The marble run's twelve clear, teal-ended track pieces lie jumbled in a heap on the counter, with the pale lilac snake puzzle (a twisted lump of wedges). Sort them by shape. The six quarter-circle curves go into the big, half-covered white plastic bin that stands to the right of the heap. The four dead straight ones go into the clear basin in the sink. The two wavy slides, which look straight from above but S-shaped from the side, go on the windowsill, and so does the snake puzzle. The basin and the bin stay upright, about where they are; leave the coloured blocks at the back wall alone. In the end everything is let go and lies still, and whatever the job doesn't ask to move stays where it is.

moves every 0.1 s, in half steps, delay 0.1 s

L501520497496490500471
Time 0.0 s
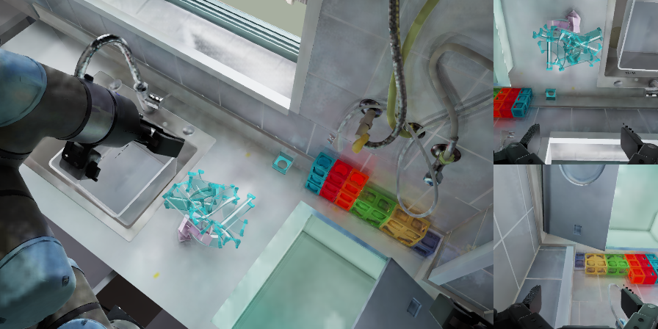C562 R585632262530587538418504556088 L468632338528587541417501555088

L504540494491482500471
L504574487483454502471
L503592485479434504485
L504604482478412505500
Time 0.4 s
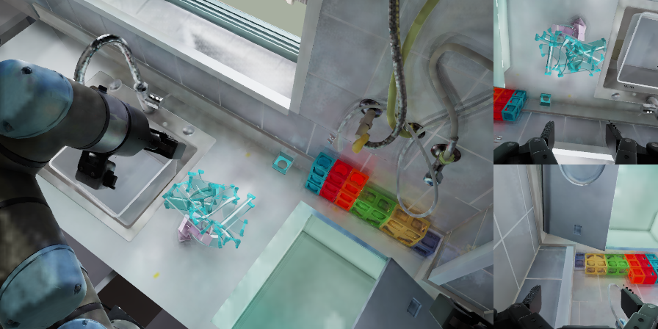C562 R585632262530587538418504556088 L469643336518590539406504533059

L505602484480408506500
L505598484488402506500
L503594485493404508500
L500598487501402511500
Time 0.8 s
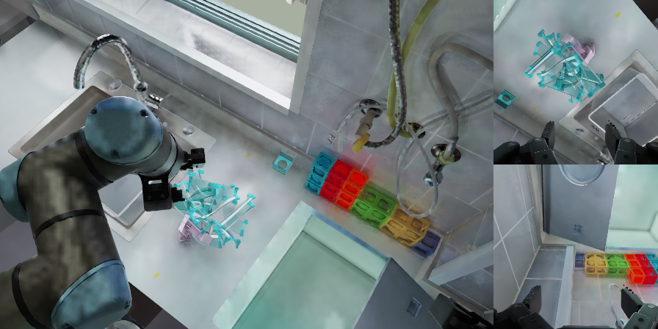C562 R585632262530587538418504556088 L469661334492594533404501473059

L500602487505404513500
L497604490509414513500
L494602492513426512500
L490580498509454509500
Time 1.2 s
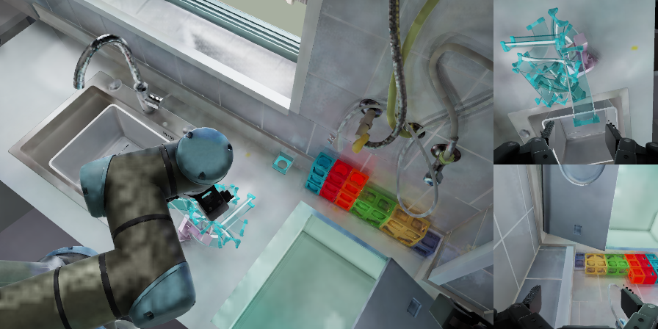C562 R585632262530587538418504556088 L469680332468591526433497426059

L490558503505478504500
L493526504
L496512502
hold
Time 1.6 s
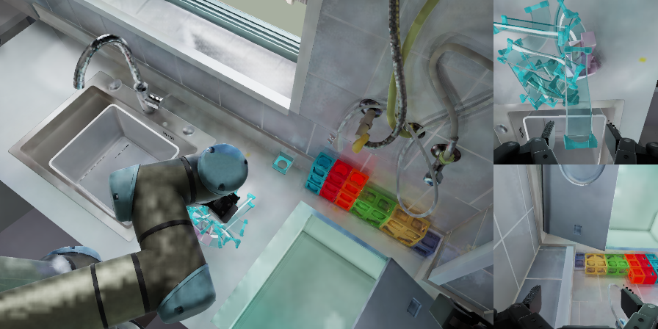C562 R585632262530587538418504556088 L468687332464590524441498419059

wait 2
L498502501
L498504501
L496506502
L498506501
L496506502503498501500
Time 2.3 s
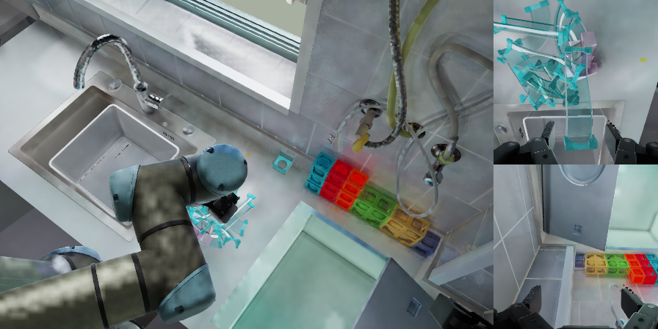C562 R585632262530587538418504556088 L467688332464590524441498419059

L498506501
L498504501
L500504500
L498504501
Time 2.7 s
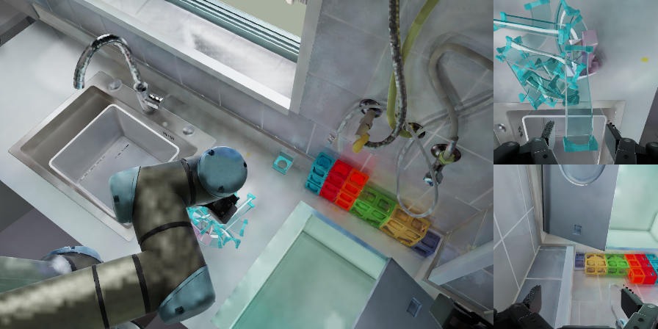C562 R585632262530587538418504556088 L467689332463590525442499419059

L498506501
L496506502
L496506502
L496504502
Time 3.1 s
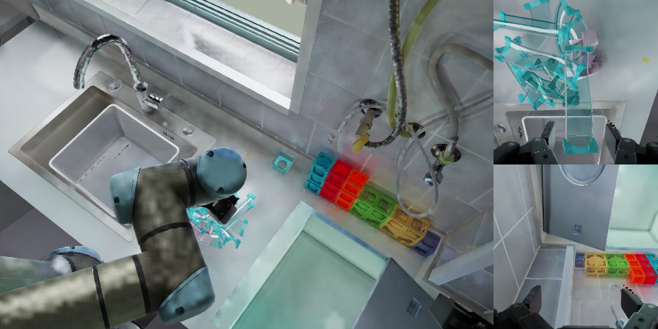C562 R585632262530587538418504556088 L467690332464590525442499419059

L499504503
L499504503
L498504501
L496504502
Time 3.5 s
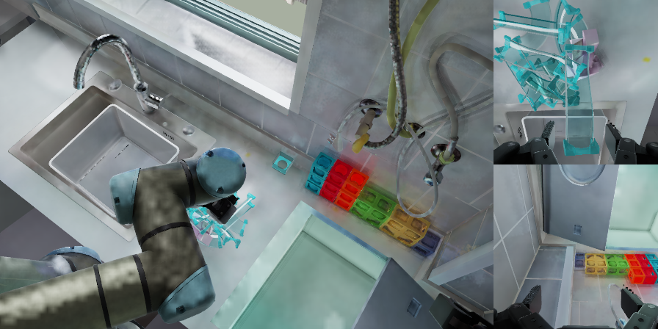C562 R585632262530587538418504556088 L466690333464590525442499419059

L496506502
L496506502
L498506501
L498504501
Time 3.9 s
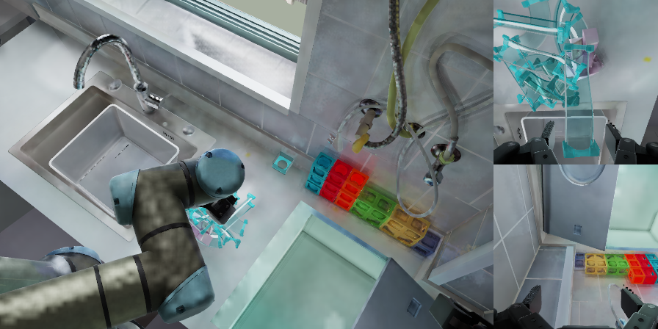C562 R585632262530587538418504556088 L466691333464590525442499419059

L496504502
L496504502
L498504501
L498504501
